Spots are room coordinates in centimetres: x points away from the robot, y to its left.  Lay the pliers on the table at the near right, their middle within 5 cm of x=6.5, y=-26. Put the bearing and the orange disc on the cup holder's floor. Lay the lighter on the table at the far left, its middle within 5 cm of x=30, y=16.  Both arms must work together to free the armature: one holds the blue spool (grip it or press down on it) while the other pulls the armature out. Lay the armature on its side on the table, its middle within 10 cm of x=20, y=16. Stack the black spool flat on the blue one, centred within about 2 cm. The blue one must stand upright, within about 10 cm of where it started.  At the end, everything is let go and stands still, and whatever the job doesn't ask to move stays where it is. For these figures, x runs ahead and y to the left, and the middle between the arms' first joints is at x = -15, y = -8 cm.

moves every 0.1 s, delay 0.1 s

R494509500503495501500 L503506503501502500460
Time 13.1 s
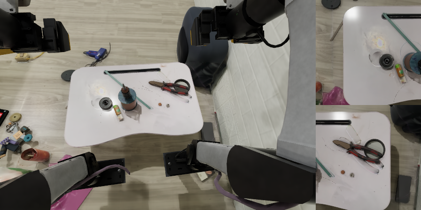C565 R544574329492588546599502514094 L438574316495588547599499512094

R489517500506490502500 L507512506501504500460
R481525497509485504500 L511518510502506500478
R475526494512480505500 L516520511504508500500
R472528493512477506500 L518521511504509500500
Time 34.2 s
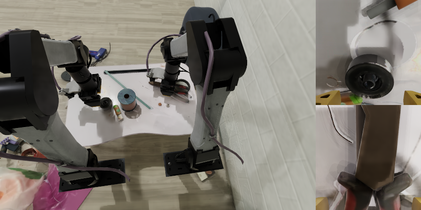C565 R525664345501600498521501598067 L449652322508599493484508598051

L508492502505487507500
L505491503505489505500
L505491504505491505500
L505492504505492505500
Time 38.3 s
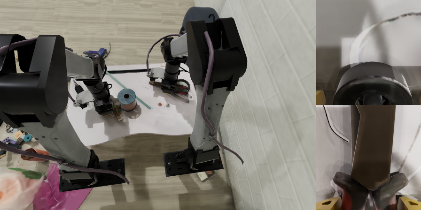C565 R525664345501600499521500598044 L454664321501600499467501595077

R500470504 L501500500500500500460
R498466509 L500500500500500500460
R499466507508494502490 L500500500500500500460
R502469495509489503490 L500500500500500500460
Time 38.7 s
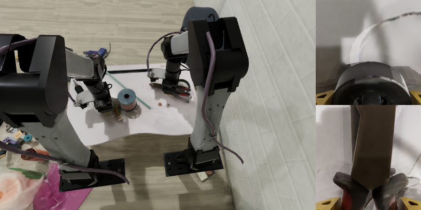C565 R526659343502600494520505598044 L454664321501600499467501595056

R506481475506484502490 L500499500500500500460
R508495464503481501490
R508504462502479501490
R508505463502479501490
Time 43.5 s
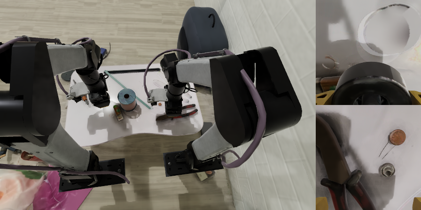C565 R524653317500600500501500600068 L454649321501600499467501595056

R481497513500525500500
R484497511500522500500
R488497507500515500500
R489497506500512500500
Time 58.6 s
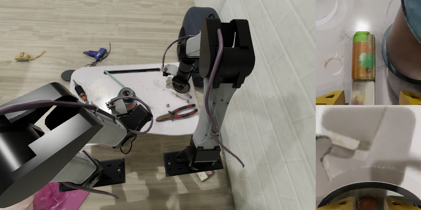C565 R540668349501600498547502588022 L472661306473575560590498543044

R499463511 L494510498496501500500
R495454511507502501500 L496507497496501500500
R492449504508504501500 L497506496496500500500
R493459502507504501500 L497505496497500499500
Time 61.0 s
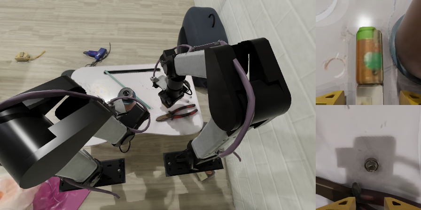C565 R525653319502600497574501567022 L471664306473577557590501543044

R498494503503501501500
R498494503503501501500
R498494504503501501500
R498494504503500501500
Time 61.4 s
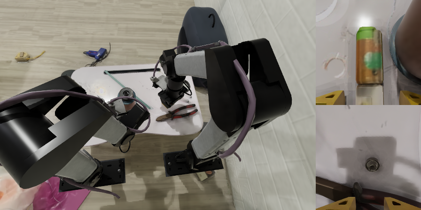C565 R525653319502600497575500567022 L471664306473577557590501543044

R499496503
R499497502
hold
hold
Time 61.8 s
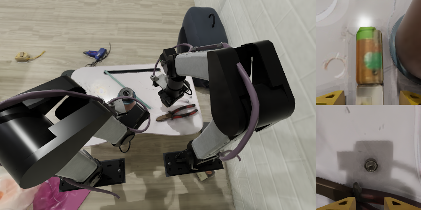C565 R525652320502600499575499567022 L471664306473577557590501543044

hold
hold
R499510502500500501514
R498518503500500500514
R499519499498500500507
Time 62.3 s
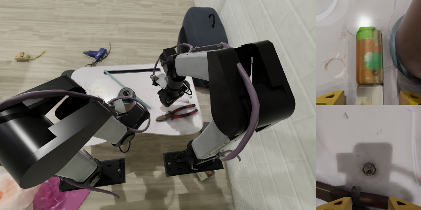C565 R524653322500600504575498567035 L471664306473577557590501543044

R501523493495500499500
R502523494495500499500
R501522494496500499500
R501520494495500499500
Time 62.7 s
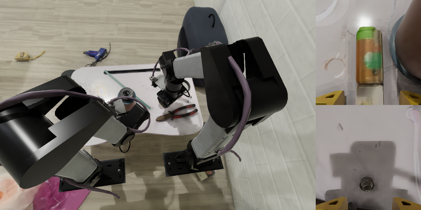C565 R524658322500600503574498567035 L471664306473577557590501543044

R502517493495500499500
R501514494496500499500
R501513494496500499500
R502515494496500499500
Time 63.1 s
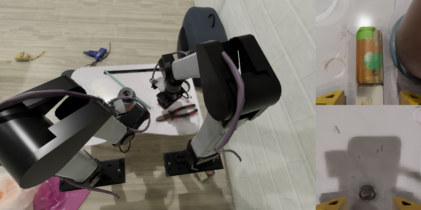C565 R524660322500600503574498567035 L471664306473577557590501543044

R502516494496500499500
R502515493496500499500
R502512493496500499500
R502510493496500499500
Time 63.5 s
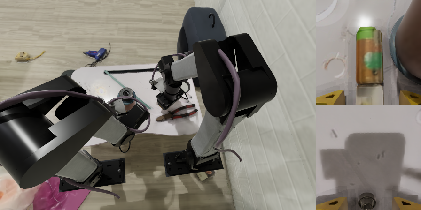C565 R524663322500600503574498567035 L471664306473577557590501543044

R502508494496500499500
R502508494496500499500
R502506495
R501503497
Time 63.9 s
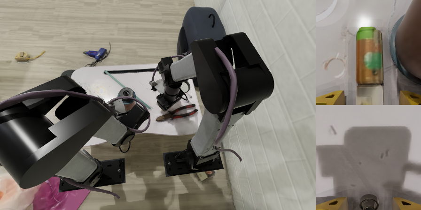C565 R524664321501600500574499567035 L471664306473577557590501543044

R501501498
R500501499
hold
R500500499500500500465 L500500500500500500460
R500498500500500500465 L500500500500500500460
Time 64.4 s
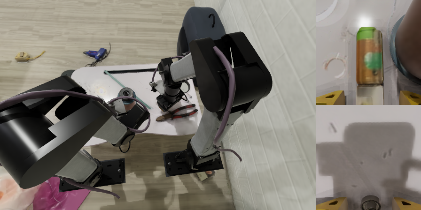C565 R524665321501600499574500567014 L471664306473577557590501543021

R500498500500500500487 L500500500500500500479
R500498501500500500487 L500500500500500500479
R500498501501500500487 L500500500500500500479
R500498502
R500498501
R500498501
R500498501
R500498501
R500498501
R500498501
R500498501
R500498501
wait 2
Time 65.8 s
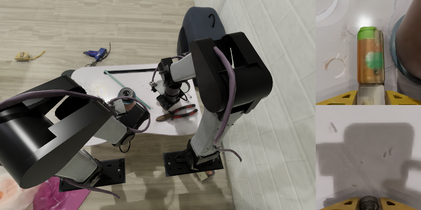C565 R524665321501600500574499567014 L471664306473577557590501543021

hold
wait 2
R499487503 L496482501
R499474506 L493465502
R498469512502503501490 L496452505503497497490
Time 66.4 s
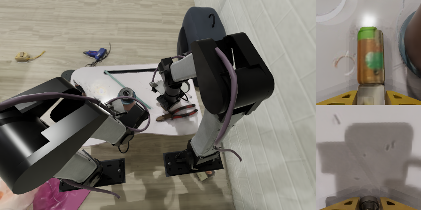C565 R525662318502600495574501567014 L467660303468579553590507544021

R497470520505506502490 L503449510506494495490
R500476517504508501490 L503454508505492495490
R503485514503511501490 L502454510506487495490
R505491516503514501490 L501452513507483495490
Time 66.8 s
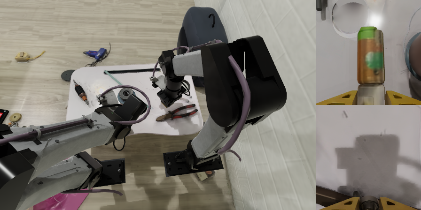C565 R525655320502600498577500564014 L465646303465579550587508549021

R505494516503514501490 L502458515508483495490
R505495517502516501490 L496464522509481495490
R506496519502518501490 L490469526508479496490
R508497520501520500490 L484479532506479497490
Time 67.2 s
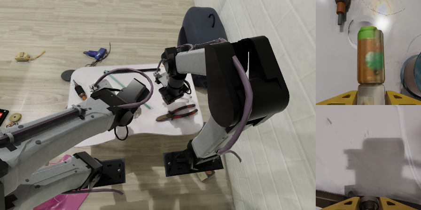C565 R526653323501600499585499552014 L463634308456578545576505565021

R508500519500521500490 L482488535505481497490
R509502517500522500490 L480496536504483498490
R509503517499522500490 L481499537503484499490
R509503517499522500490 L482500538503485499490
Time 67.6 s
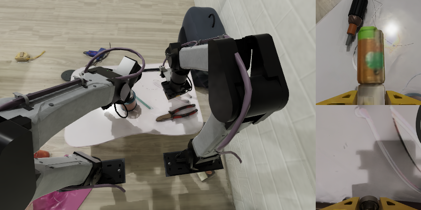C565 R529652327501600500594499535014 L456633319448578536561504579021

R509503518499522500490 L481499538504485499490
R509503517499522500490 L481498539504485499490
R509503517499522500490 L481497539504484499490
R509504518499522500490 L480498538504484499490
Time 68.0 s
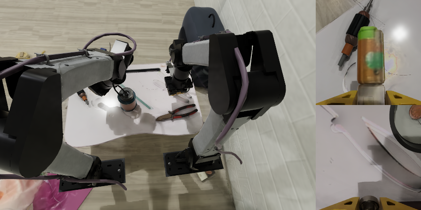C565 R531652331501600500599499516014 L449634331443578526546504588021

R510504518499522500490 L479498537504484499490
R510504517499522500490 L479498537504484500490
R509504517500522501490 L480498538504484500490
R509504517500522501490 L480498538504484500490
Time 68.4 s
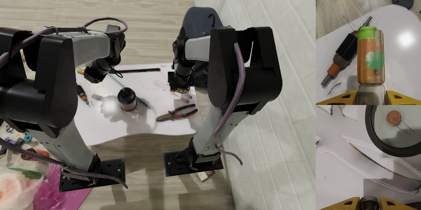C565 R534652335501600500600499496014 L442635343439578517531504595021

R509504517499522501490 L479497537504483500490
R510504518499522500490 L479500537505482500490
R510504518499522500490 L479503538505481501490
R510504517499522500490 L481513534505480501490
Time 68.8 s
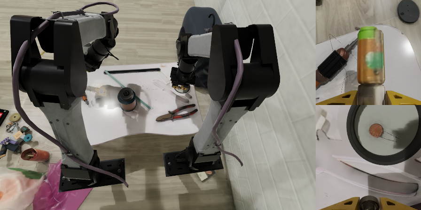C565 R536652339501600500597499476014 L434635354437578505514505599021

R510505517499522501490 L483522530506479501490
R510505517499522501490 L488531521506479501490
R510505517499523501490 L492536516505480501490
R509505516499521501490 L496536511505482501490
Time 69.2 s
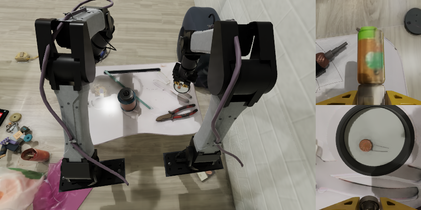C565 R539652343501600500590499457014 L429645362437577492494505600021

R508505515499519501490 L498533509505484501490
R507506512499516500490 L498526506505486500490
R506506511499513500490 L499521505505489500490
R506506509499511500490 L500518504505492499490
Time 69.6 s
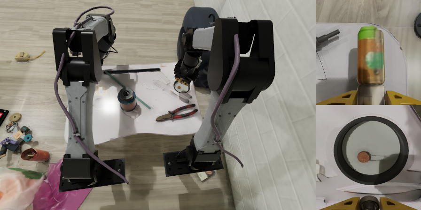C565 R540652345500600500583500444014 L428655364437576485481503598021

R506506509499509500490 L501517503504494499490
R506505508499508500490 L502516503503495499490
R505506508499507500490 L502514503502495499490
R505506508499506500490 L502513503502496498490
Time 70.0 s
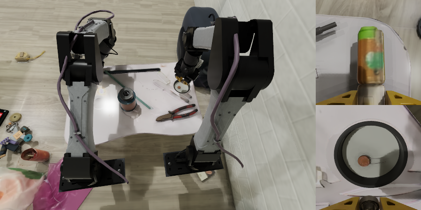C565 R541652346500600500579500439014 L428659364437576483476502597021

R506506508499506500490 L502513502502497498490
R506506507499505500490 L502513501502498498490
R506506507499505500490 L502512501
R505506506498504500490 L503511499
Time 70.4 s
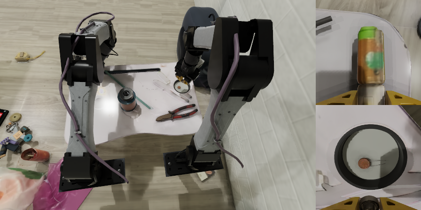C565 R541652347500600501577500437014 L428661365437576484475500597021

R504506506498503500490 L503510497
R504506506499503500490 L503510497
R504506506 L503510497
R503505504 L503510497
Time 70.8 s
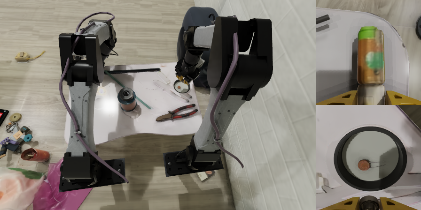C565 R542653347500600499576499435014 L428661364437576484475500597021

R502503503 L502508497
R501501502 L502505497
L501504497
L500503498
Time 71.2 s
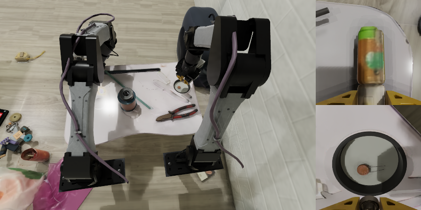C565 R543653348500600499575499434014 L428663364438577483474500597021

L500502498
hold
hold
hold
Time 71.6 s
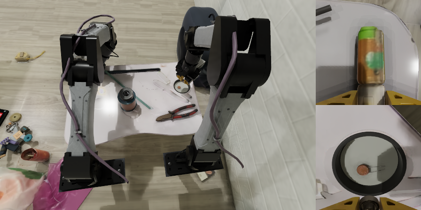C565 R543653348500600499575499434014 L428664363439577482474502597021

L500498501
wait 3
L500498501
hold
R501503502 L500499501500500500521
R502507504 L500498501500500500521
R505513507 L500499502501500500517
R506516510 L500499503
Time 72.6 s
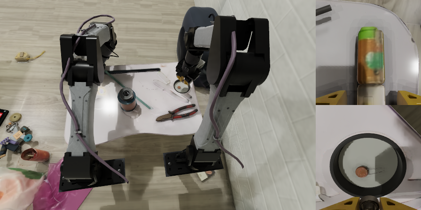C565 R543656348500600498575498434014 L428664364439577482474501597041

R506517510 L500499502
R504518508
R502516505 L499484504
R500514503 L499469507
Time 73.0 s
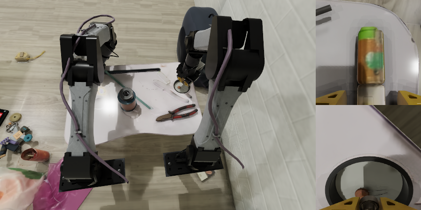C565 R545662351500600498574498433014 L428663364439577482474502597041

R500511501 L498465509
R500510499 L497464503502504500500
R500511498 L497463491501508499500
R500510497 L497462488500509499500
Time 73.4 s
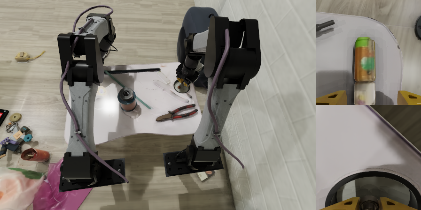C565 R545665352500600499574499433014 L428656364439577483476502597041

R500510495 L496451485501515499500
R500509495 L495452480501521498500
R500508494 L493453470497525498500
R500507493 L492453468496527498500
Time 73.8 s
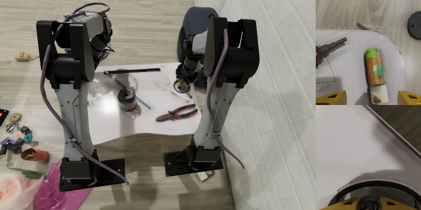C565 R545666353500600500574500433014 L427644358439579497491497600041

R499505493 L493456468495528498500
R500505493 L496459468494529498500
R500505493 L497462469493530498500
R500504493 L498464469494530497500
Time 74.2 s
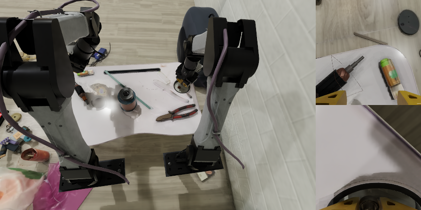C565 R545667352500600500575499433014 L425631349441580512516497599041

R500502495 L497465470494530497500
R500501498 L498465470494530497500
L500466471495531498500
L501468471495532498500
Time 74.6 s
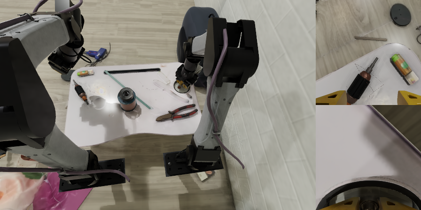C565 R545668351500600499575499434014 L422619340448582524541499591041

L502469472496532498500
L502470472495532497500
L503471471495532497500
L504472472495533497500
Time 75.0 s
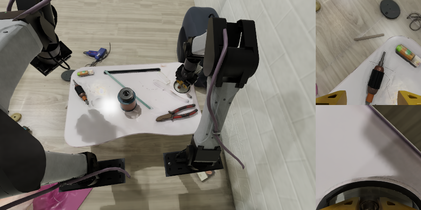C565 R545668351500600498575499434014 L419608330458584534563500578041

L506471473496533498500
L506468476498534498500
L506462480500534498500
L505458483502533499500
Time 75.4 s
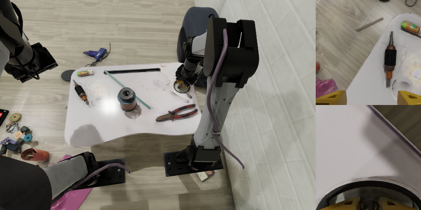C565 R545668351500600498575499434014 L418601319471589536580502559041

L507466492504527500500
L507470493505526501500
L507473491504524500500
L506472490504522500500
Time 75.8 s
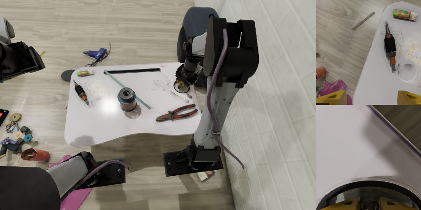C565 R545668351500600498575499434014 L417594313481590540591501542041

L506475496505518501500
L507479497505517501500
L506483496504515501500
L505483496504514501500
